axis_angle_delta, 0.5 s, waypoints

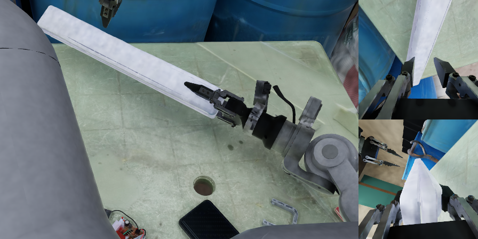R 530 33 116, 59 81 -2, 37 -29 -88, 46. L 639 192 201, 8 16 -98, -92 39 -1, 35. Camera 0 197 700, 60 -18 -78, -11 -98 14

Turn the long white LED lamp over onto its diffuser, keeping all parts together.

right position: -0.4 0.3 0.2; rotation: 0.60 0.80 0.02 27.1; gripper: 0.1
left position: 1.2 2.2 -0.4; rotation: 0.14 0.15 0.98 2.7; gripper: 2.4
